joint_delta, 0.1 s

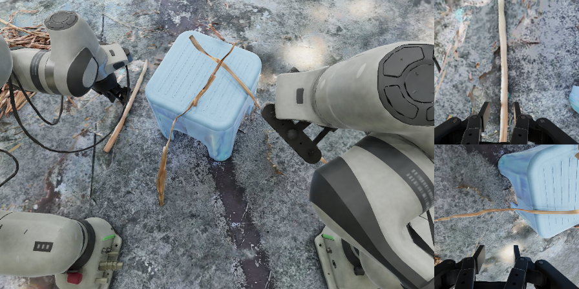R joints 25 -59 21 -158 1 121 -96, 279 -173 376, 45 0 -90, 65 69 32, 45. L joints -3 4 -3 -147 2 152 8, 446 333 89, 1 -1 -100, -29 -96 0, 38. Camera 3 0 877, 34 0 -94, 0 -100 0

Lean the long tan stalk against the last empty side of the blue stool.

R481467457487485487478499 L497519499508506505496501
